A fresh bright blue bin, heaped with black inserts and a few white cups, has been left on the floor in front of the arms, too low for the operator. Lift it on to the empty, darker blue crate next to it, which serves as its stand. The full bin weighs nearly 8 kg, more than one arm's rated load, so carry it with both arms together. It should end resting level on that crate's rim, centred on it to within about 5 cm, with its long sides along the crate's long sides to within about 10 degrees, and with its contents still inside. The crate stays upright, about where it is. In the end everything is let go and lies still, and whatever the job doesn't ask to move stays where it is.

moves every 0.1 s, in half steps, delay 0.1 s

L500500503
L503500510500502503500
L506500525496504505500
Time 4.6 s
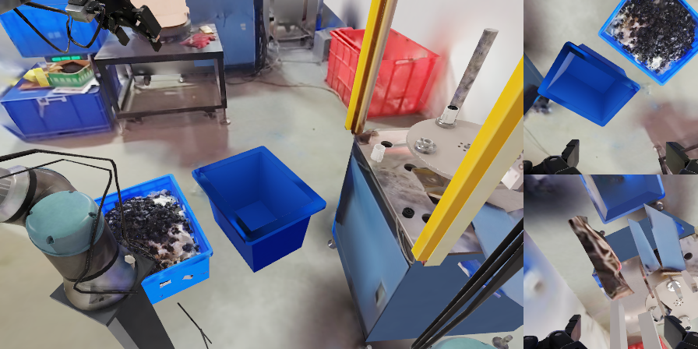C541 R681518303518588544407501537087 L431559433516589543407498537088

L509500543494506509500
L511500563491508511500
L511504588489510513500
L509512609486512515500
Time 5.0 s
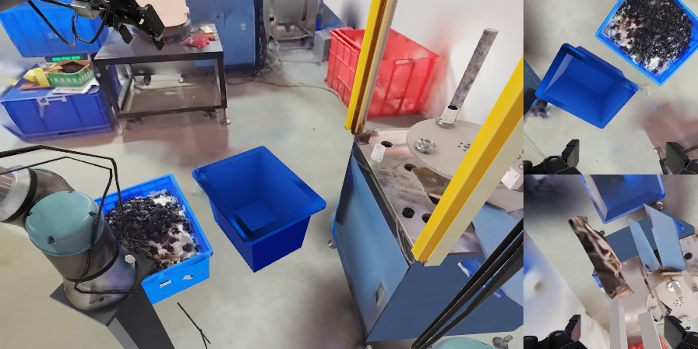C541 R681518303518588544407501537087 L432559437514590541408496539088

L507524633483516517500
L502538656481518518500
L491556679478520518500
L477578698476522517500
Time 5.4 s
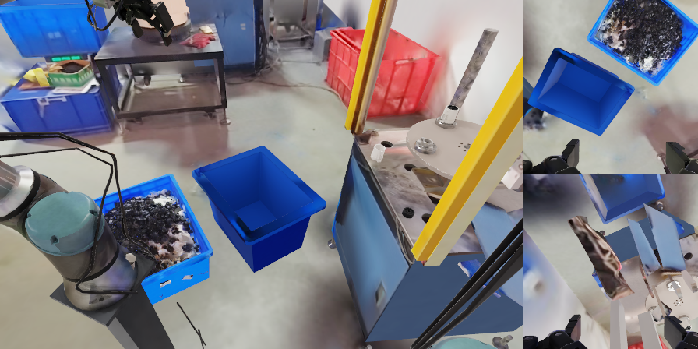C541 R681518303518588544407501537087 L433561452509594534411492545088

L459604717472524515500
L438632729471524514500
L443610678477520509500
L424634682476520505500
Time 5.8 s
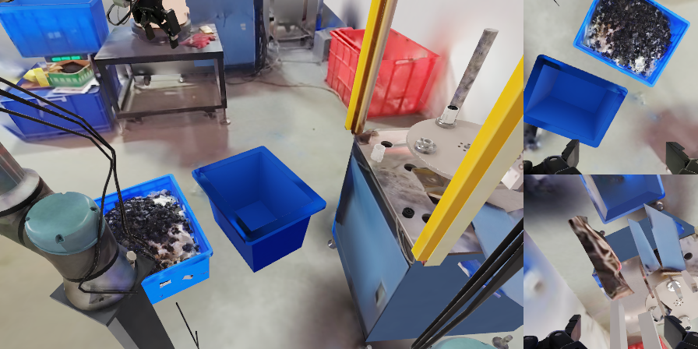C541 R681518303518588544407501537087 L429572477505597523416492554088

L402662686475522503500
L417636645481516501500
L391670657477518499500
L365704658475520496500
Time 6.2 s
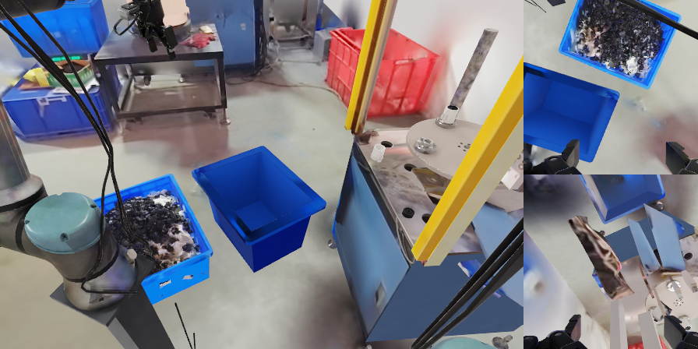C541 R681518303518588544407501537087 L419589498505599513421496561088

L388670625480516497500
L357708627478518494500
L391658588485514493500
L362698592483516490500
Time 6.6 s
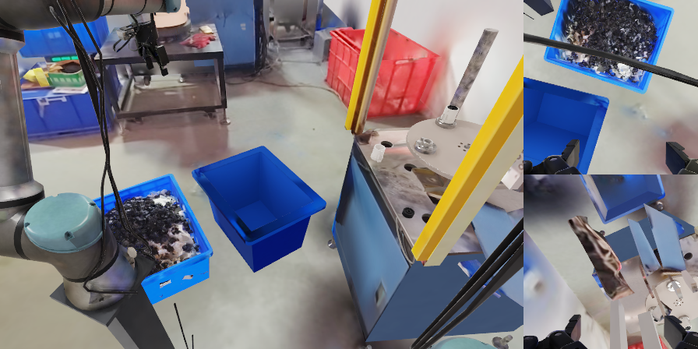C541 R681518303518588544407501537087 L405611514507600503426503567088

L331740587481518487500
L359702567485514489500
L333740559485516486500
L375680535489512488500
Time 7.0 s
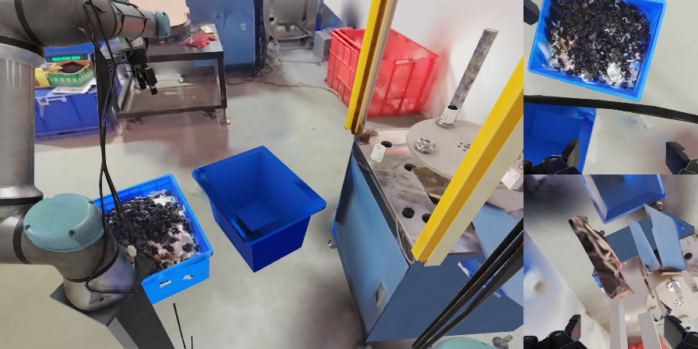C541 R681518303518588544407501537087 L388636525511599495431511571088

L349720527488512487500
L386668516492510489500
L359712503490512485500
L339748485489512481500
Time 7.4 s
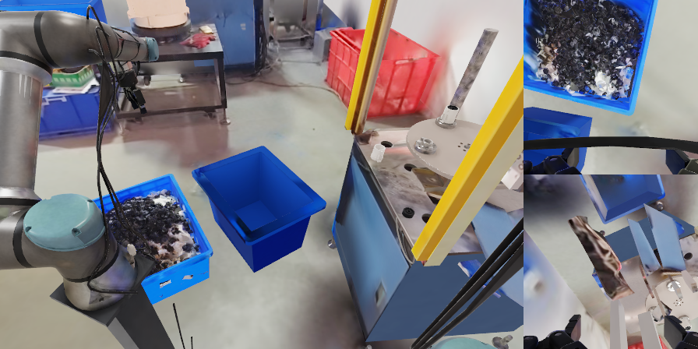C541 R681518303518588544407501537087 L371659529516598490435518574088

L368706484491510484500
L354734465492510481500
L395672470495508486500
L385696452496508484500
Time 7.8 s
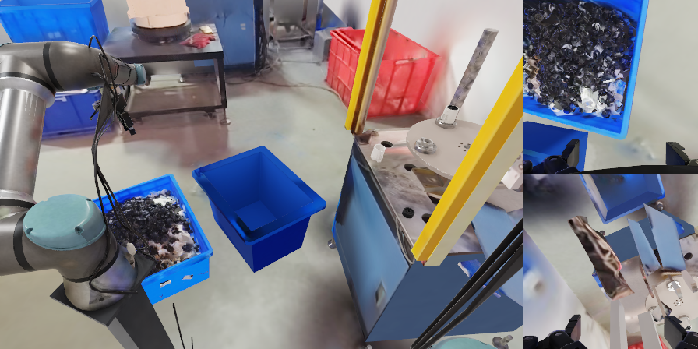C541 R681518303518588544407501537087 L354686527522596485440526576088

L378714437496510481500
L402674445498508484500
L399686432497508482500
L405686426497506482500
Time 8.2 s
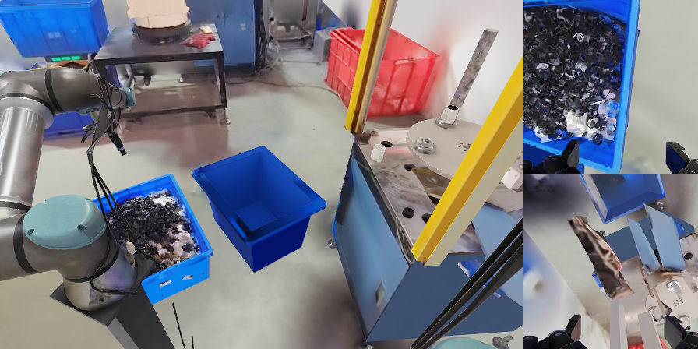C541 R681518303518588544407501537087 L340709521528594482445531578088

L409686418499506481500
L419674418498506484500
L435646426500504486500
L454608442500504490500
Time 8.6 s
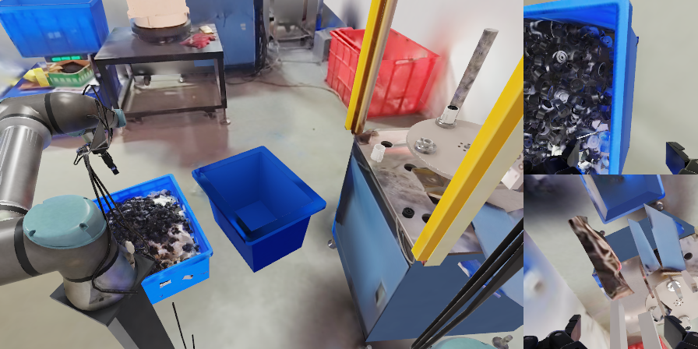C541 R681518303518588544407501537087 L330730512534592481449535579088

L470570462500502493500
L484540477
L492522489
L495512494
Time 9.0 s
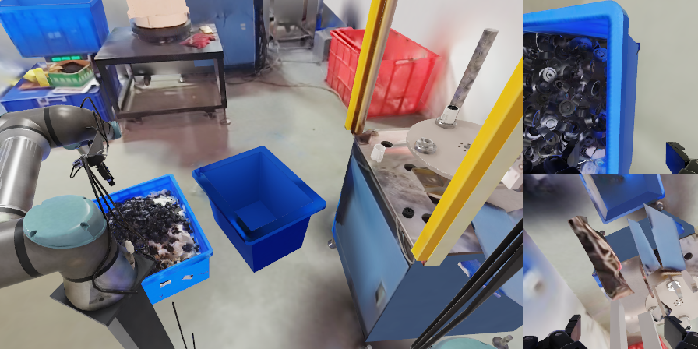C541 R681518303518588544407501537087 L325740506537591480452537579088

L498506497
L499504498
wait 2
R495500503
R483502517500496500500
R460504536500490503500
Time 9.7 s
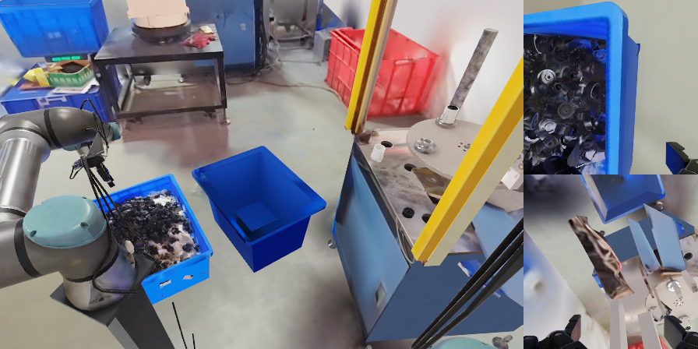C541 R681518303518588544407500537087 L325741506538590480452537579088

R432508559499484506500
R401512581497478507500
R368518597497470510500
R337524605495464511500
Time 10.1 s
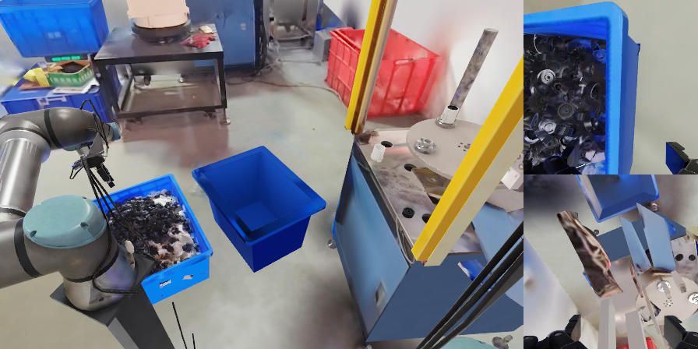C541 R674519309514588545405499531087 L325741506538590480452537579088

R306532607494458512500
R281540600492454513500
R261550585491448511500
R249560565489444513500
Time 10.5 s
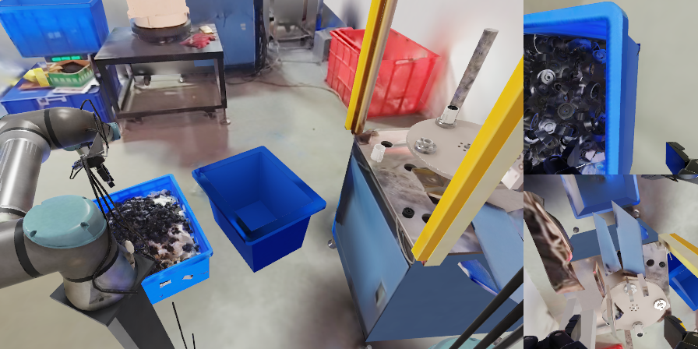C541 R652522322502590544401495515087 L325741506538590480452537579088

R305550541491456509500
R300558520490454510500
R298566500487452509500
R286580479485446510500
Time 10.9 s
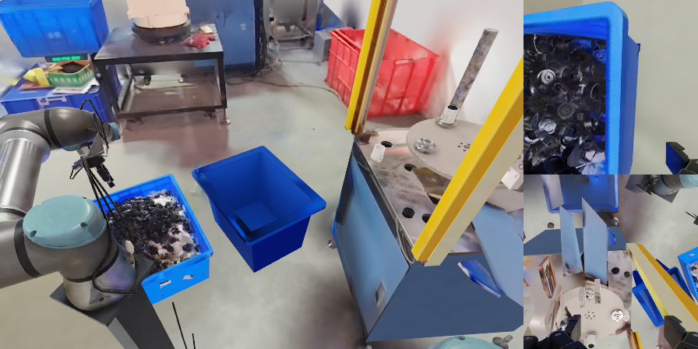C541 R625528329489591540401491495087 L325741506538590480452537579088

R281594455484440509500
R289606432483436507500
R308618411481434504500
R333626398480432502500
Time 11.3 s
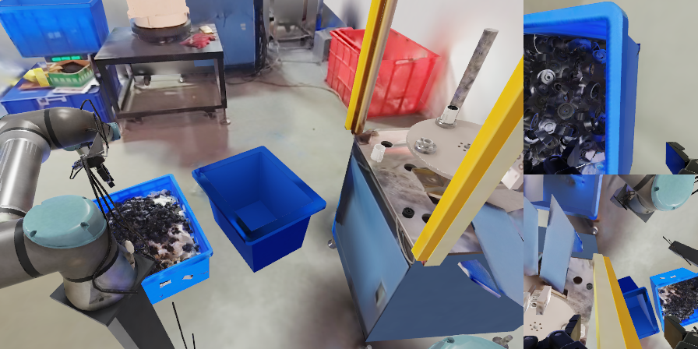C541 R599539325477593530405486472087 L325741506538590480452537579088

R361630388480434500500
R390634384482434498500
R417636387482436496500
R440634393482440496500
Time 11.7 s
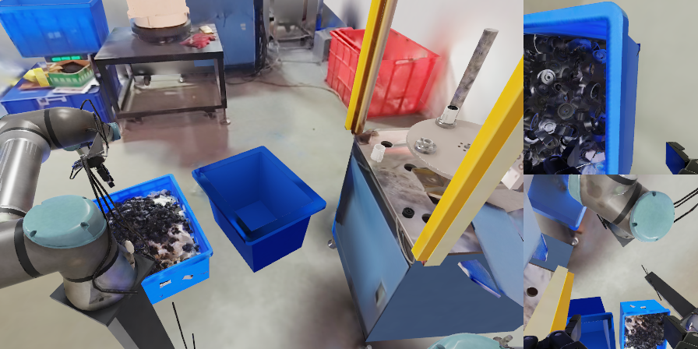C541 R580554312470594515417482448087 L325741506538590480452538579088

R460632403484442494500
R477626416485446493500
R489620427488450494500
R497610441490456493500
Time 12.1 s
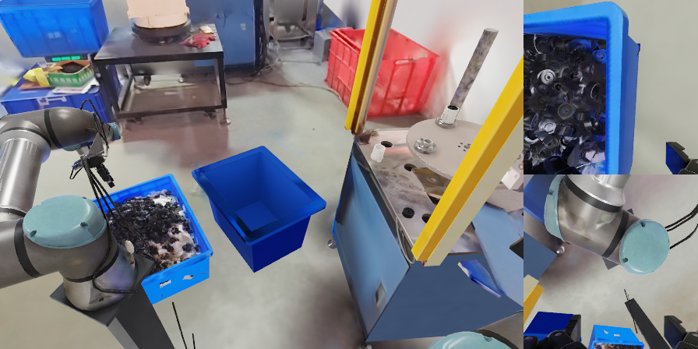C541 R574570300470596501431479430087 L325741506538590480452538579088

R502598452493462493500
R506584464493468493500
R507566473494474495500
R507548483497482495500
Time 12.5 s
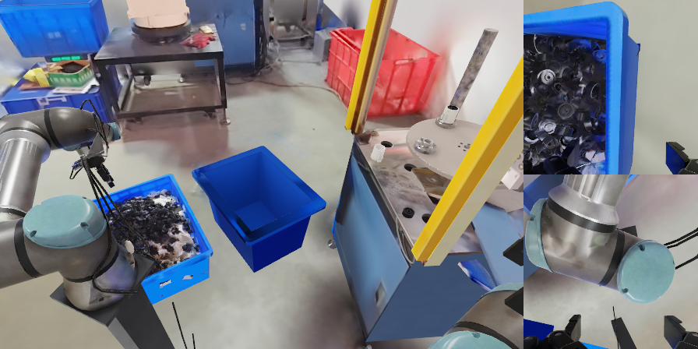C541 R574582294474596492443478421087 L325741506538590480452538579088

R505530489498488497500
R503518493499492498500
R502510496
R500506497
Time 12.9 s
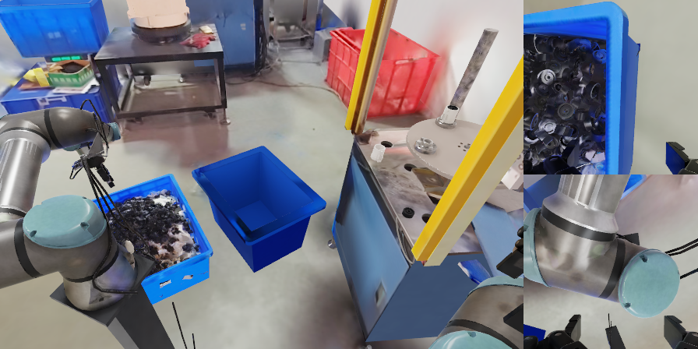C541 R574586292476596489448478417087 L325741506538590480452538579088

hold
hold
hold
hold
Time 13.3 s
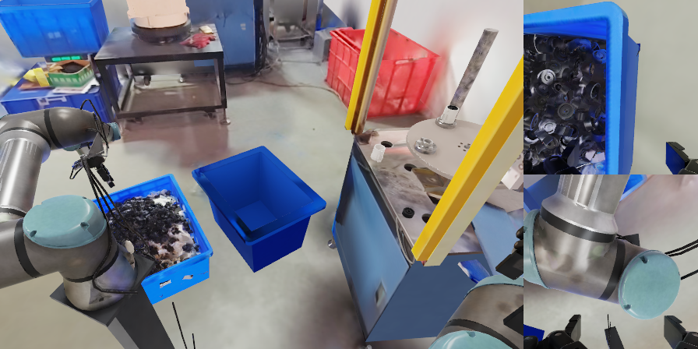C541 R574587292476596489449478417087 L325741506538590480452537579088

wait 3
R498500504
R492500516499504498500
R480500537499508496500
R464500560498512494500
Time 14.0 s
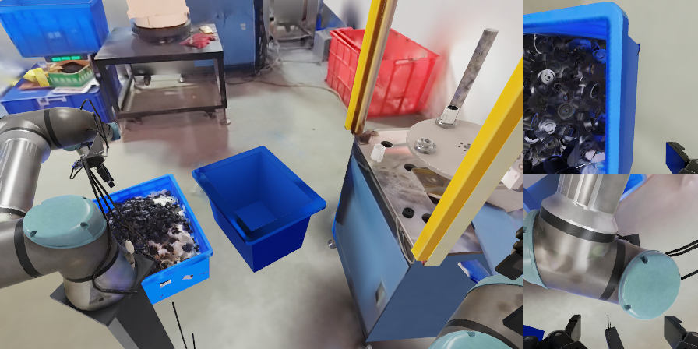C541 R574587293476596489448478417087 L325741506538590480452537579088

R449504586499516491500
R430510609499520488500
R416520629498524487500
R400532648498528484500
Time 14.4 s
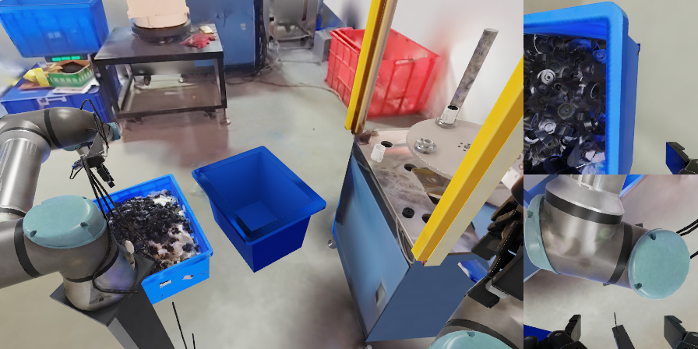C541 R569587302479597490443479421087 L325741506538590480452537579088

R386548660500532483500
R374566671502536482500
R363588677500540480500
R356610677502542479500
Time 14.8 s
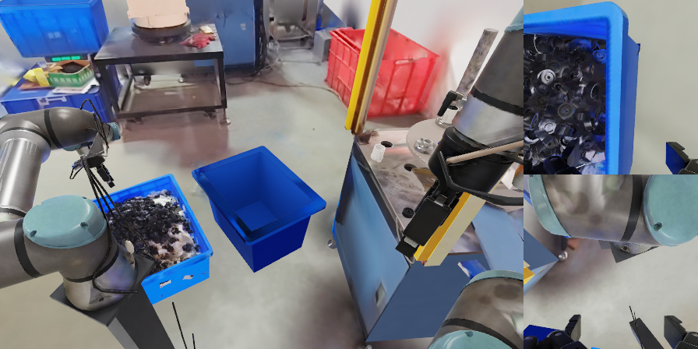C541 R556592321484598492432483429087 L325741506538590480452537579088

R354634674503546480500
R388610629504534485500
R388628622506536484500
R391646615506538484500
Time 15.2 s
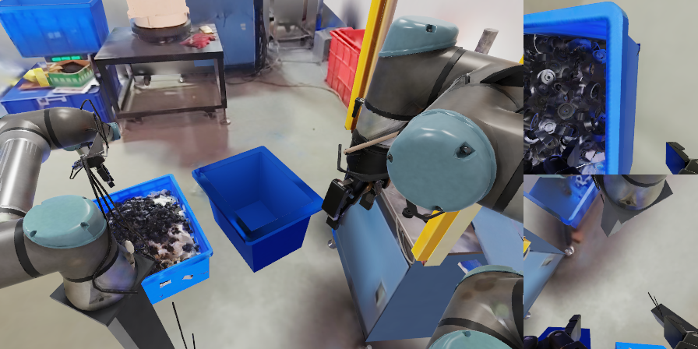C541 R539605341491599495419490442087 L325741506538590480452537579088

R384674616507542483500
R383700611510546483500
R412660583508536487500
R421672572509536486500
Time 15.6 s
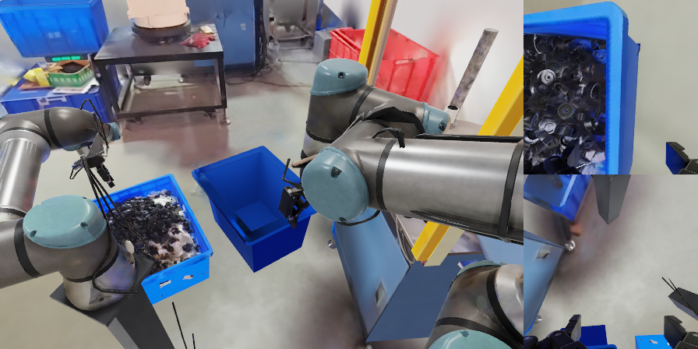C541 R525624354498600499410497456087 L325741506538590480452537579088

R430682560511538487500
R434702552512540486500
R443716544515542487500
R455718533516542488500
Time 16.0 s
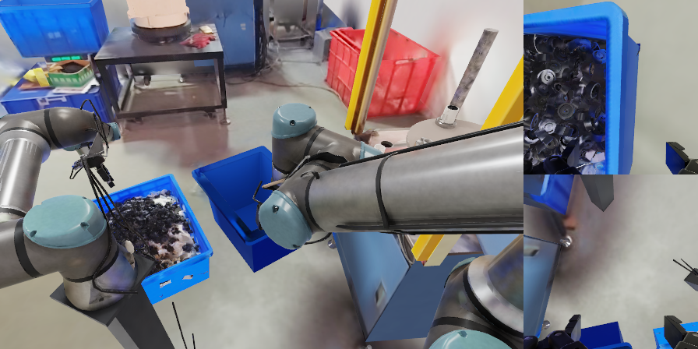C541 R516646362503600503404504471087 L325741506538590480452537579088

R469714522516542488500
R483702510517540490500
R497688502517538490500
R506670495517534493500
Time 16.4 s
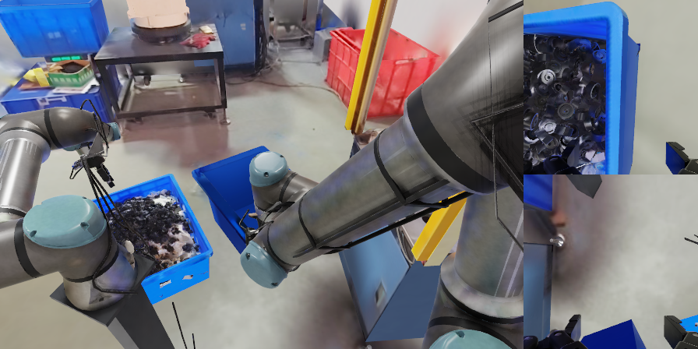C541 R511672366509599509401510488087 L325741506538590480452537579088

R513648491515530494500
R516628488514526495500
R519604489512522496500
R517582490510518497500
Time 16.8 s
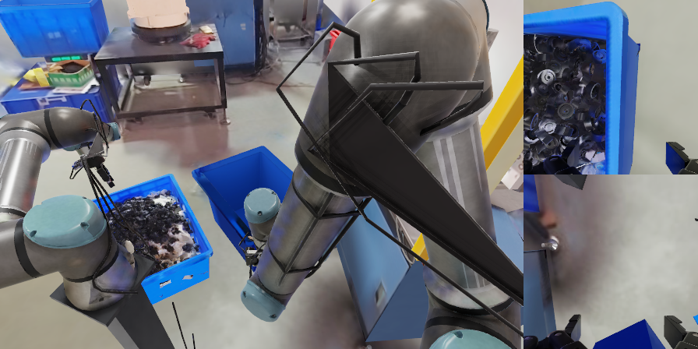C541 R512690365514598514401513502087 L325741506538590480452537579088

R514558492506512498500
R511538495504508499500
R506522498
R504512499
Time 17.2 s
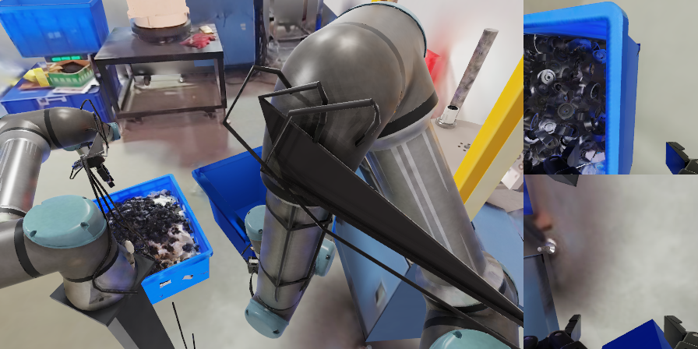C541 R514698364515598516401514509087 L325741506538590480452537579088

R503506500
hold
hold
hold
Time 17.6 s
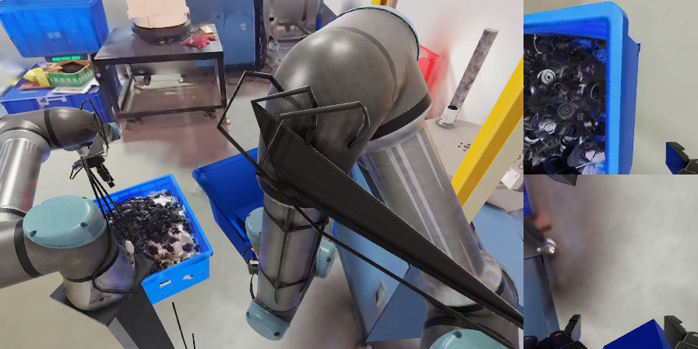C541 R514699364515597516401514509087 L325741506538590480452537579088

R489506508501502502500
R452518529507508507500
R400534560517518517500
R336556593528530529500
R278580620538540542500
R313568600530534535500
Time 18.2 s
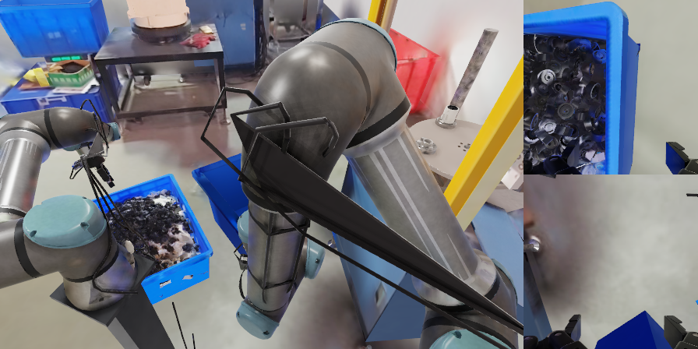C541 R504703370511597521402507517087 L325741506538590480452537579088

R283584609533542545500
R262600611535548556500
R306582590529540548500
R286598590530548559500
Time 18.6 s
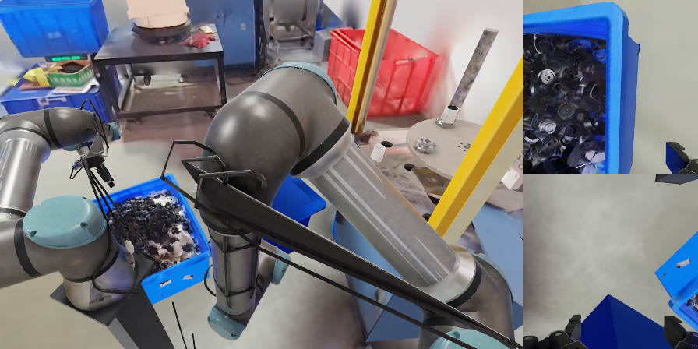C541 R478713383498594535407486533087 L325741506538590480452537579088

R280610584530552569500
R326590563524542557500
R322600557522546565500
R333604546520546569500
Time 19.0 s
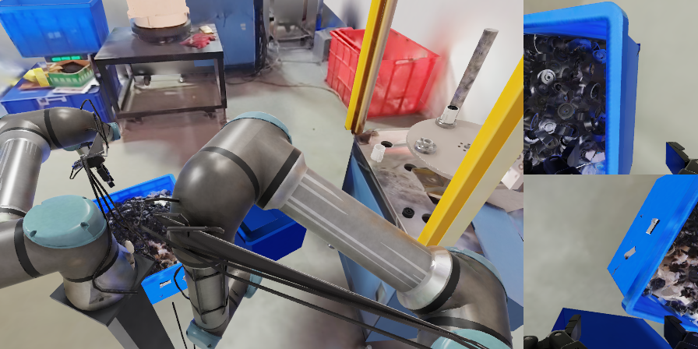C541 R453725394483586548422459547087 L325741506538590480452537579088

R342610537518548576500
R361606526515546576500
R390592515512538568500
R423570506507528554500
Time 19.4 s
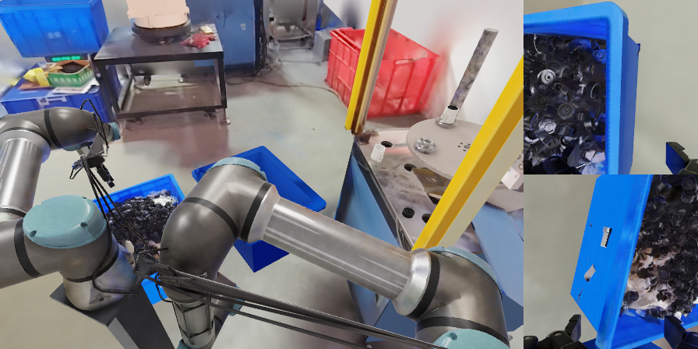C541 R434738398470575559448435556087 L325741506538590480452537579088

R452544502504518536500
R474526501502510520500
R486512500501506512500
R493506500
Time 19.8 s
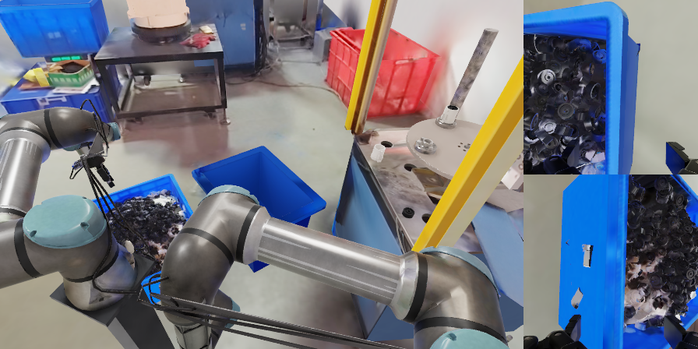C541 R427744399463568564465426558087 L325741506538590480452537579088

R496502501
hold
hold
hold
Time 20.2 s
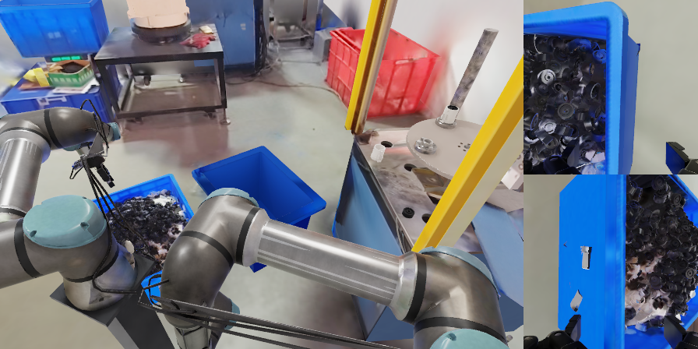C541 R427745399462567564467426558087 L325741506538590480452537579088

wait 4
R492508499502504496486 L506510495495500496486
R482514498504508492486 L513520493488500494486
R477520499505512489486 L516526491484500492486
R474522499505514489490 L521534488482500488490
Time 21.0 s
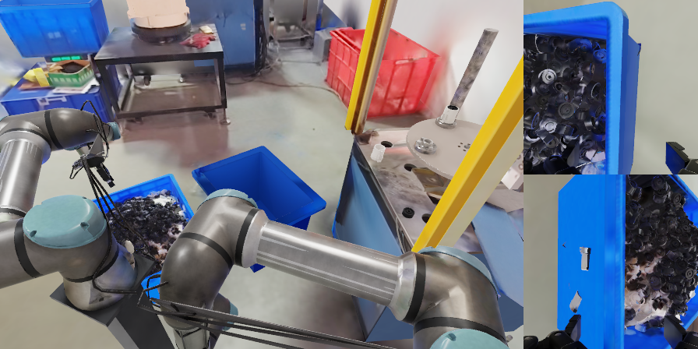C541 R425745399464567565467426558083 L325742506539590479452539579081

R474522499505514489480 L522534489482500488486
R474520499506512491486 L522534489482498488487
R476520497506512491486 L519532489483498490487
R482514498504508492486 L516524491487500492490
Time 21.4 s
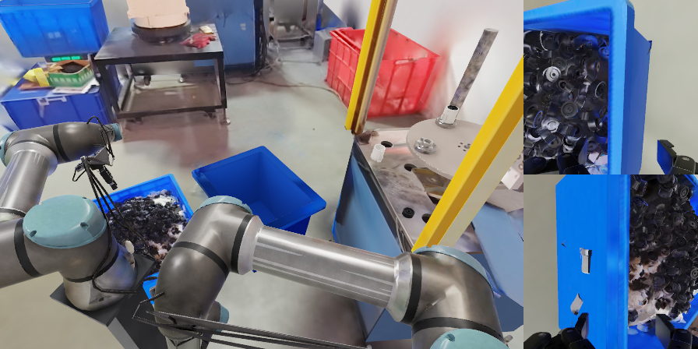C541 R422748399470567568467426558070 L327745505543586472454547575068

R487514502504506495485 L515522490491500494491
R490514507500504497492 L513522491495500496492
R494514512500502497492 L513522491496500498492
R495514513500500500492 L513522491
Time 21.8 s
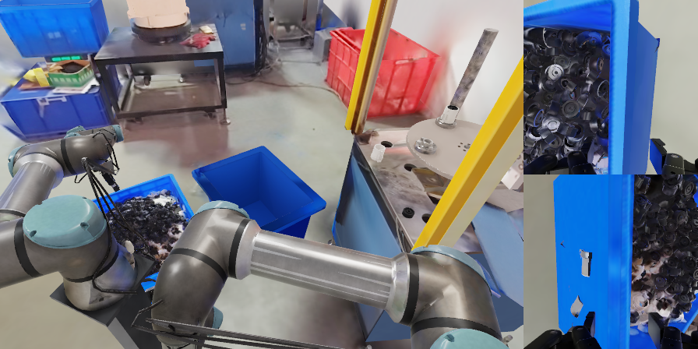C541 R420750399474566570467426558057 L329748504545584469455551573057

R496514515 L511520492
R498514514 L511520492
R499512513500500500495 L510520490500500500495
R498512511500500500495 L509518491500500500495
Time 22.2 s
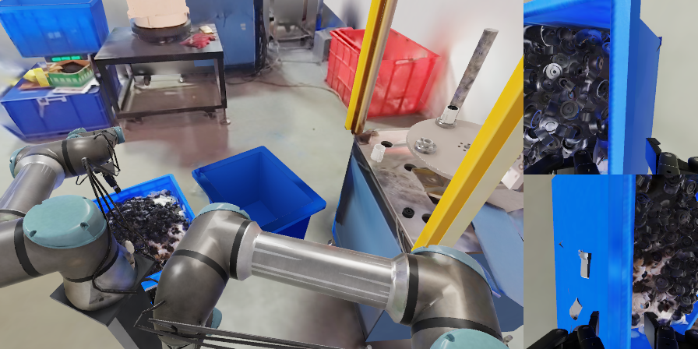C541 R419751401474566570467425558051 L330750503545583468455552573053

R500510510499500498495 L508514494500500500495
R500510510 L506508498
R500508510 L506508498
R499508508 L506508498
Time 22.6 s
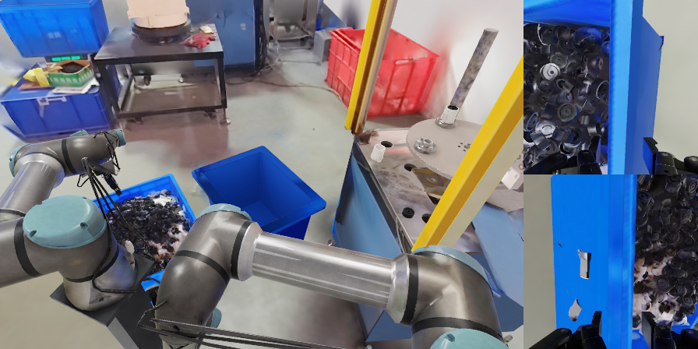C541 R419752402474566570467426558046 L331752502545583468455552573048

R500508507 L506506498
R500508507 L506506498
R500506507 L506506498
R500506507 L504506499
